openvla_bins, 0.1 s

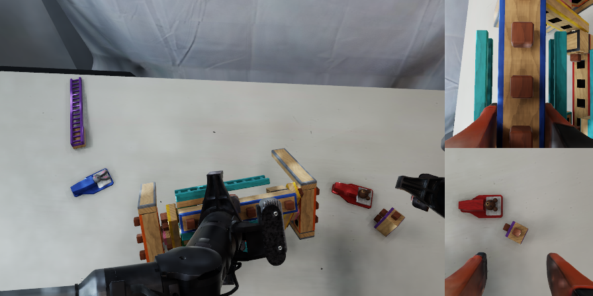R 357 87 587, 14 15 98, 93 31 -18, 44. L 14 103 566, 20 -17 97, 12 98 14, 31. Camera 758, 0 -55 -83

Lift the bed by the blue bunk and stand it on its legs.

128 128 128 128 128 128 116 125 128 127 128 130 132 0
